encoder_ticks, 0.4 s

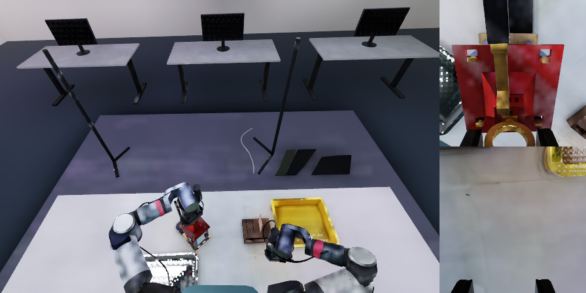R joints -50 -87 50 -134 -70 73 -24, 240 -267 180, 0 0 -100, 0 -100 0, 45. L joints -99 62 -70 -97 90 87 -15, 393 153 267, 0 0 -100, 70 -72 0, 38. Camera -84 -27 1337, 69 3 -73, 1 -100 -3
1475,1053,2614,520,1254,2876,1773,45,921,2759,1248,944,3073,3039,1881,38

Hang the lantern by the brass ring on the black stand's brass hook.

1475,1053,2614,520,1254,2876,1773,45,921,2770,1253,944,3075,3036,1880,0
